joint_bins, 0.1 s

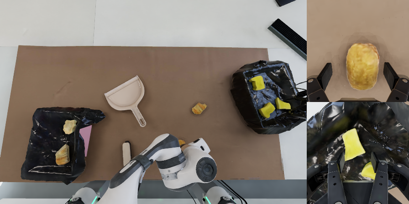R joints -22 13 -7 -107 4 120 86, 551 -684 135, 1 1 -100, -91 42 -1, 56. L joints -41 28 -25 -102 16 127 -57, 328 -153 20, -1 2 -100, -21 -98 -1, 85. Camera 474 6 761, 14 -2 -99, 0 -100 2

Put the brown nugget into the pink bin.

131 115 132 112 126 132 122 162 128 128 128 129 128 127 128 131
